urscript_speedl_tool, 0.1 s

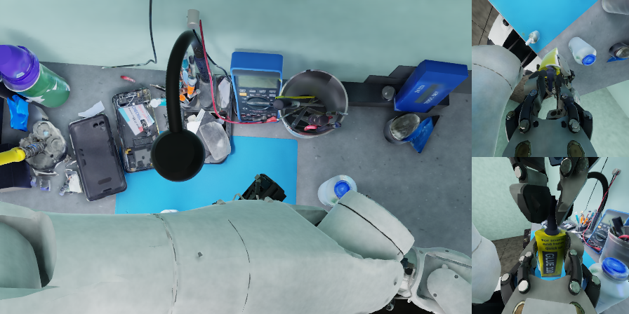R 70 721 -53, -94 -17 30, 30 2 95, 48. L 79 670 -52, -1 100 -2, 64 2 76, 15. Camera 890, -6 99 11, 100 6 0

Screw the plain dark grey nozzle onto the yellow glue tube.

speedl(in_tool([0.002, 0.006, 0.001, 0.07, -0.03, 0.00]), a=5) # right
rq_move(248) # right
speedl(in_tool([0.005, 0.004, -0.001, 0.00, 0.00, 0.00]), a=5) # left
rq_move(233) # left
